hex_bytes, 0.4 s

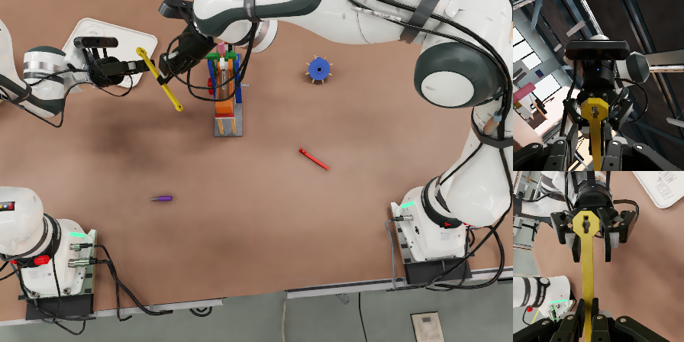R -239 804 528, -69 66 -29, 45 71 54, 12. L -290 808 574, 88 -44 -16, -45 -71 -55, 32. Camera 1088, -1 94 33, 100 1 0

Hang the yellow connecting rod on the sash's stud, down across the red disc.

7FD7FC803800800800FF47FE7FD80D7FE7F47FCA33
